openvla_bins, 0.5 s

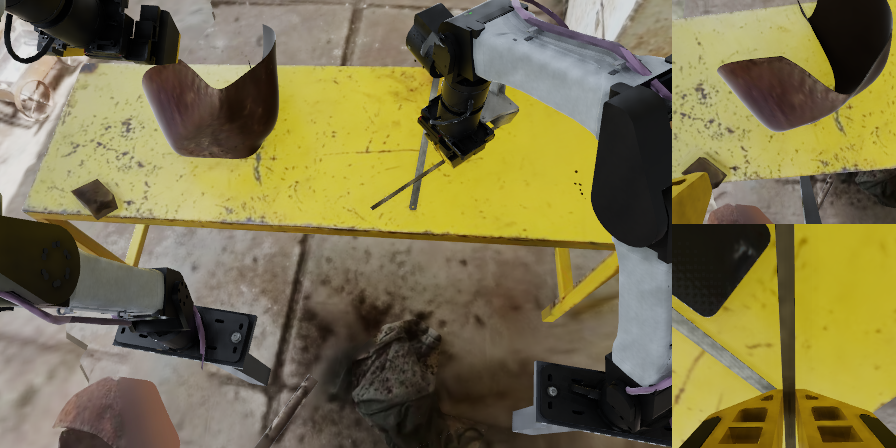R 177 -108 739, 9 42 90, 56 73 -39, 6. L -254 -215 580, 16 -1 99, 98 13 -16, 94. Camera 699, -9 -43 -90

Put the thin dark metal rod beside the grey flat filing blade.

82 137 133 121 96 62 0 128 128 128 128 128 128 255
